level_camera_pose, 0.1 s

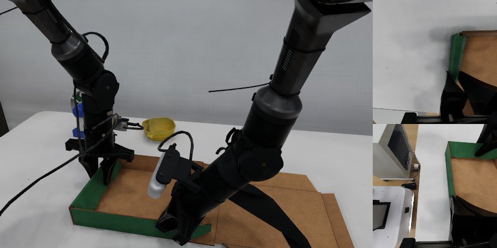R -39 396 397, -62 77 16, 19 -5 98, 2. L -186 403 542, -8 100 2, 98 8 -20, 24. Camera 435, 0 45 89, 100 0 0
R490599349438577516519495598002 L453601385492600502598508480024

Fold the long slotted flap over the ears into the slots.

R492602348440579515519496598000 L452603387490599503598510482008
